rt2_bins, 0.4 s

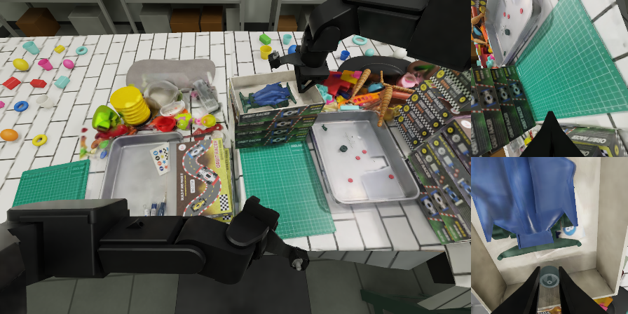R 672 -158 168, 7 1 -100, 100 1 7, 19. L 341 -48 112, 55 -47 -69, -63 31 -71, 0. Base. Camera 220 23 580, 49 0 -87, 0 -100 -1

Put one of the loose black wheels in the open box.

0 129 128 119 128 128 129 222 128 128 128 128 128 128 255 128 128 128
